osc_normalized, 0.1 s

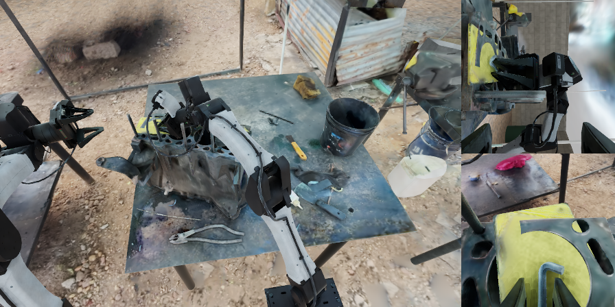R 503 55 256, 34 79 -51, 92 -40 -1, 21. L 474 231 323, 26 -96 0, 1 0 100, 65. Camera -90 -86 799, 63 -9 -77, -14 -99 0

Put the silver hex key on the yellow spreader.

[0.008, 0.002, 0.019, 0.012, -0.010, -0.022, 0.68, 0.000, 0.000, 0.000, 0.000, 0.000, 0.000, -0.33]
